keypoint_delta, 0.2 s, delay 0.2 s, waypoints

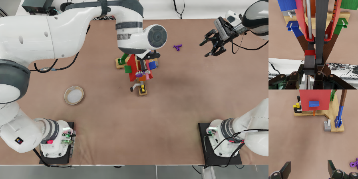R 399 656 491, -49 87 -6, -18 -3 98, 73. L 38 620 538, -9 77 63, -99 2 -17, 22. Camera 934, -1 94 35, 100 1 0

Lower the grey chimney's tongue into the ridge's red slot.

R500500499499501505501501496 L499500500480501497524499503
